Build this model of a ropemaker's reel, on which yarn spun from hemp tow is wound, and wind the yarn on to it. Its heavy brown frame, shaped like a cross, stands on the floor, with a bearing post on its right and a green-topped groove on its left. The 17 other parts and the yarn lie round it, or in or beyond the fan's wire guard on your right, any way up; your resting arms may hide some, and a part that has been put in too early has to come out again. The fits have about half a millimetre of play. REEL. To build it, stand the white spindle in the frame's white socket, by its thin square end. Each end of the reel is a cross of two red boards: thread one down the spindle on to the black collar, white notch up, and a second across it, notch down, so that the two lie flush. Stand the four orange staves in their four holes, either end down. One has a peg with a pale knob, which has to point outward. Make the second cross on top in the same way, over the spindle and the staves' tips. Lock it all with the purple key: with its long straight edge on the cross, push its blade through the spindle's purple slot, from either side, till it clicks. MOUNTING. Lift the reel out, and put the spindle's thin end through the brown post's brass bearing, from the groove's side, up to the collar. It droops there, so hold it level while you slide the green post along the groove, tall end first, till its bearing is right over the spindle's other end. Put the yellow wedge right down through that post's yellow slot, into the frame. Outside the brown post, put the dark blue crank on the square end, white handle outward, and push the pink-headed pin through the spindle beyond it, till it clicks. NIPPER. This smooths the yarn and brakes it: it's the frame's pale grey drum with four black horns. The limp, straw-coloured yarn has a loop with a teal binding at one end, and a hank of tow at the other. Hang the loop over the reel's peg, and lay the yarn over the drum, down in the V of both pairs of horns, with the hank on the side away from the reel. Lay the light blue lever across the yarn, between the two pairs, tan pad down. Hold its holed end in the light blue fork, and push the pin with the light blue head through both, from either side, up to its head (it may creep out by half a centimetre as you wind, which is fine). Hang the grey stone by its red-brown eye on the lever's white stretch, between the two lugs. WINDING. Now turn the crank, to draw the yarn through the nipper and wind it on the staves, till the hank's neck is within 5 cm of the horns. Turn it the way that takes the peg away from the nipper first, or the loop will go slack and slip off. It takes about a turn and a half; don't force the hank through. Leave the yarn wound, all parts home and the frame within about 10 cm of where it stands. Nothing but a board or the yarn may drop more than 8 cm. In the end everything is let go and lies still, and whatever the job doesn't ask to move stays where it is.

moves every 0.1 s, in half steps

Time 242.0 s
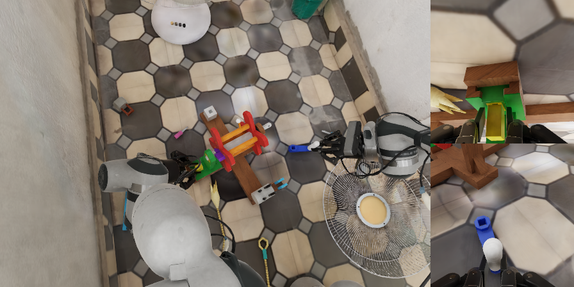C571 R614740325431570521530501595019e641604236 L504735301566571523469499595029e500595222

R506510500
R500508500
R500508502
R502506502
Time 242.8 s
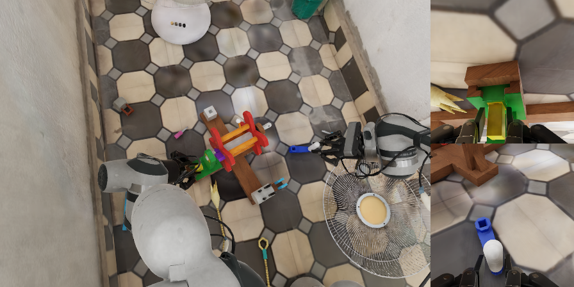C571 R615742325432570521530501595029e642604236 L504735301566571522469499595029e500594222

R516486497 L486484495
R527470492 L473470490
R537454487494506498519 L463450487504506504500
R535450483486514497519 L463444487509512507500
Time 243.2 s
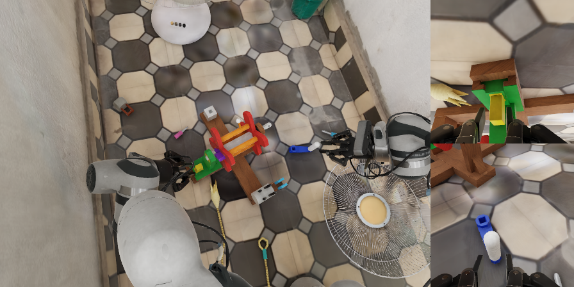C571 R621735324433571521534504594036e640601233 L498727299566572522472496596029e498591217

R513466487475524494516 L481448493517522511500
R493480493467532493507 L498460498523528514500
R484492497465536491500 L506466502523530516530
R486490499467538489500 L504464504524530518530
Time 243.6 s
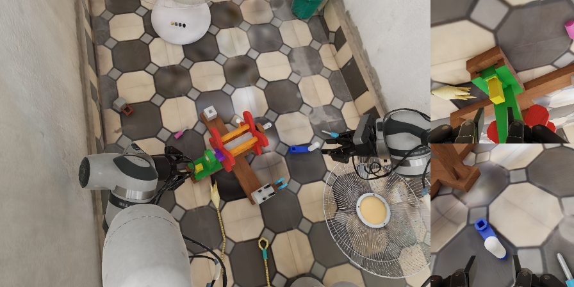C571 R620731323441579519556522580048e630594232 L497718299563575521494478597036e495585209

R492486495469540488500 L500460502523532516528
R490486495469540490500 L502462502523532516518
R486490495471540490500 L502464502523532516510
R488490497473540490500 L504462504523532516500
